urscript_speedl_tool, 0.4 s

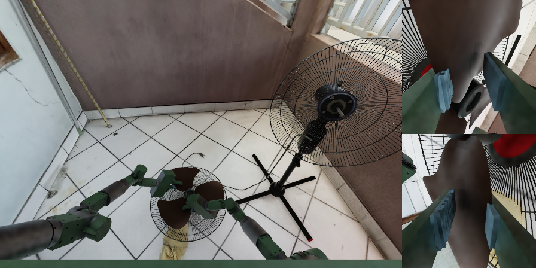R -72 948 380, -71 68 19, 64 73 -22, 27. L -129 945 519, 68 67 30, 52 -73 45, 27. Base. Camera 1071, 0 71 71, 100 0 0

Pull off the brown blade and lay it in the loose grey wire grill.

speedl(in_tool([0.000, 0.058, 0.053, 0.00, -0.01, 0.00]), a=5) # right
rq_move(255) # right
speedl(in_tool([0.010, -0.059, 0.052, 0.00, 0.00, 0.00]), a=5) # left
rq_move(255) # left
set_base([0.000, 0.000, 0.000])
